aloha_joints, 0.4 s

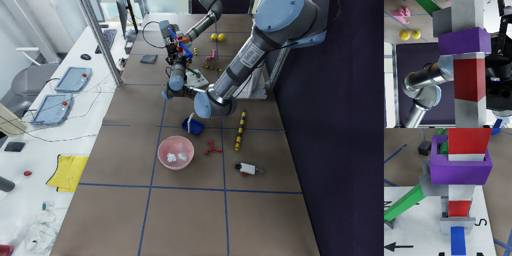R joints 47 -46 63 -45 150 -46, 530 -91 102, -29 50 -82, 87 50 0, 41. L joints -39 -139 -52 -223 -117 -209, 475 -5 286, -5 -100 0, 100 -5 -1, 57. Camera 360 1117 1016, 3 -58 -82, -100 -4 -2
[-0.680, -2.418, -0.912, -3.891, -2.049, -3.650, 0.65, 0.812, -0.806, 1.106, -0.789, 2.613, -0.795, 0.46]

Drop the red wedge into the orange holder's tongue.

[-0.680, -2.418, -0.912, -3.891, -2.049, -3.650, 0.65, 0.831, -0.783, 1.071, -1.035, 2.635, -0.583, 0.47]
